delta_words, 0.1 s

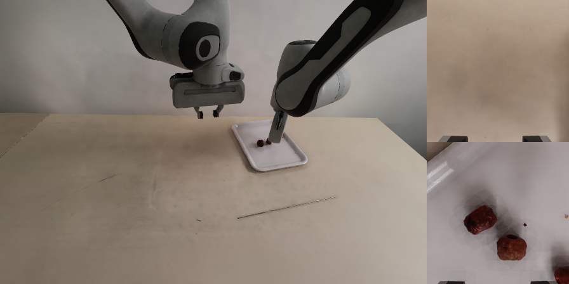R 221 403 528, 0 100 0, 41 0 91, 41. L -8 319 511, -2 100 -1, 97 2 24, 34. Camera 463, 1 64 77, 100 -2 0

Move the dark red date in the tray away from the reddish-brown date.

R left 22 down 1 away 3 ccw 13 open 1 L left 27 up 32 near 19 tipright 1 close 1
